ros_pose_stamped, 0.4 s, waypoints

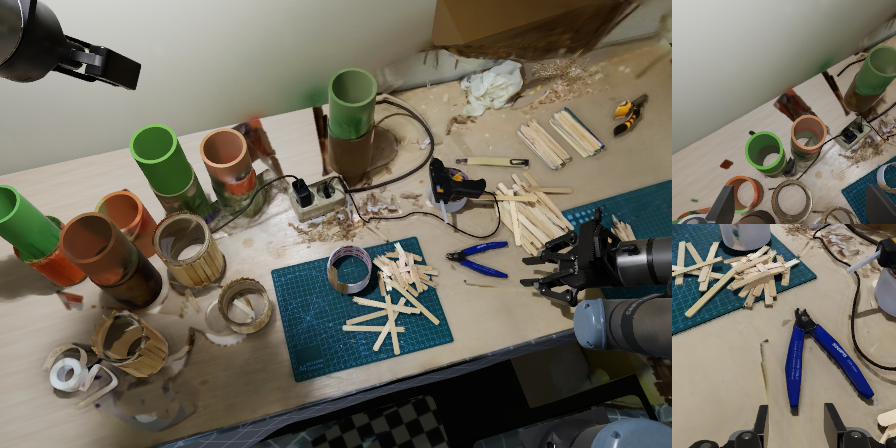R 338 -422 51, 35 62 -70, 87 -50 -1, 41. L 554 169 544, 42 -22 -88, -52 -86 -4, 87. Camera 94 20 1010, 41 -11 -90, -26 -96 0
right_pose: {position: {x: 0.3377, y: -0.4224, z: 0.0506}, orientation: {x: -0.799, y: -0.462, z: -0.331, w: 0.195}}
right_gripper: {position: 0.0414}
left_pose: {position: {x: 0.5544, y: 0.1692, z: 0.5443}, orientation: {x: 0.933, y: -0.264, z: 0.241, w: 0.048}}
left_gripper: {position: 0.0875}

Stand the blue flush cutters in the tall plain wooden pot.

right_pose: {position: {x: 0.3378, y: -0.4218, z: 0.0499}, orientation: {x: -0.799, y: -0.464, z: -0.332, w: 0.193}}
right_gripper: {position: 0.0421}
left_pose: {position: {x: 0.5559, y: 0.1702, z: 0.5478}, orientation: {x: 0.933, y: -0.262, z: 0.241, w: 0.050}}
left_gripper: {position: 0.0872}
